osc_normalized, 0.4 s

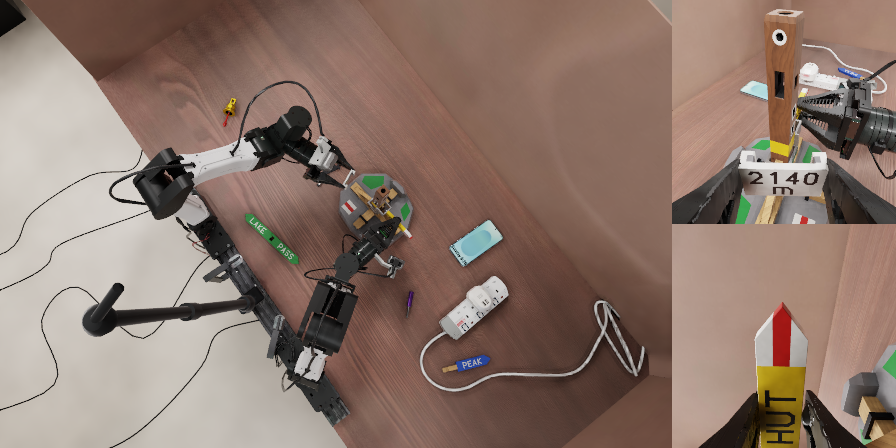R 418 -65 130, 99 12 0, 0 -1 -100, 22. L 370 92 214, 42 -87 -26, -90 -43 0, 45. Camera 181 -132 1406, 8 12 -99, 81 -58 0

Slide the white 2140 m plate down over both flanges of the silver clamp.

[-0.001, 0.036, -0.003, 0.000, 0.000, -0.001, 0.78, 0.002, 0.000, 0.005, 0.000, 0.000, 0.000, 0.28]
